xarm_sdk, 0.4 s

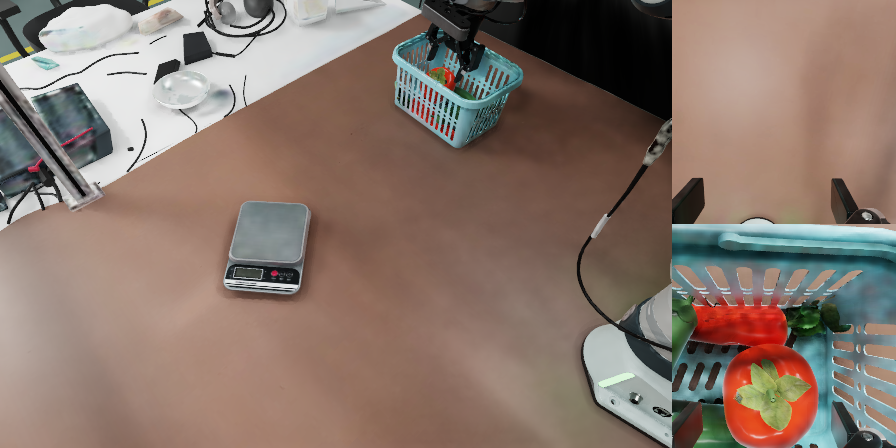R 666 -814 106, 12 11 -99, 99 -7 12, 88. L 503 548 469, -9 -4 -100, 19 -98 2, 88. Camera 149 -3 739, 44 -39 -81, -67 -75 -1
right.set_servo_cartesian([665.9, -813.7, 106.3, 173.3, -6.7, 86.6])
right.set_gripper_position(850)
left.set_servo_cartesian([503.5, 547.5, 468.6, 178.9, 5.3, 10.8])
left.set_gripper_position(850)

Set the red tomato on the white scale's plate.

right.set_servo_cartesian([671.8, -817.8, 66.3, 173.2, -6.8, 87.1])
right.set_gripper_position(848)
